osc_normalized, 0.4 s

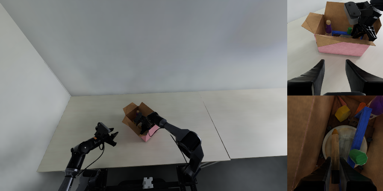R 310 -24 120, 14 22 -97, 85 -52 1, 13. L 224 180 254, 60 -51 -61, -65 -76 0, 36. Camera -76 10 987, 64 -4 -77, -4 -100 2

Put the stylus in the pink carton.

[0.002, -0.002, 0.000, 0.004, -0.003, 0.002, 0.46, 0.074, 0.002, -0.024, -0.040, 0.033, 0.006, 0.46]
